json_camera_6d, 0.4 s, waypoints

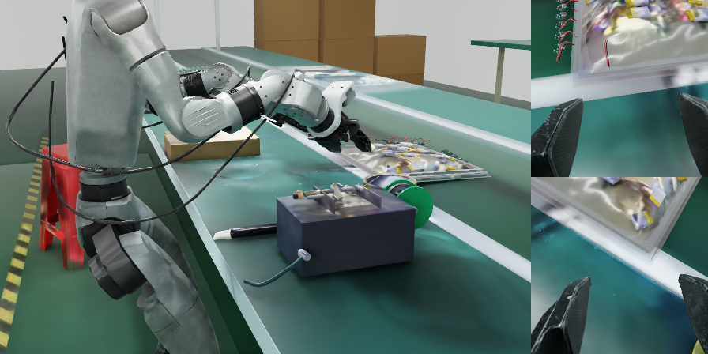R 161 -53 1095, 59 41 70, 75 6 -66, 59. L 100 -108 1299, 86 45 24, 12 27 -95, 60. Camera 337, -2 -96 -28
{"right": {"position": [0.161, -0.053, 1.095], "rotation": [0.309, -0.911, 0.272, 0.748, 0.056, -0.661], "gripper": 0.059}, "left": {"position": [0.100, -0.108, 1.299], "rotation": [0.499, -0.848, -0.178, 0.124, 0.273, -0.954], "gripper": 0.060}}

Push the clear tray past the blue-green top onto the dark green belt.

{"right": {"position": [0.162, -0.053, 1.091], "rotation": [0.320, -0.913, 0.254, 0.738, 0.073, -0.670], "gripper": 0.060}, "left": {"position": [0.100, -0.109, 1.301], "rotation": [0.494, -0.851, -0.175, 0.133, 0.272, -0.953], "gripper": 0.060}}
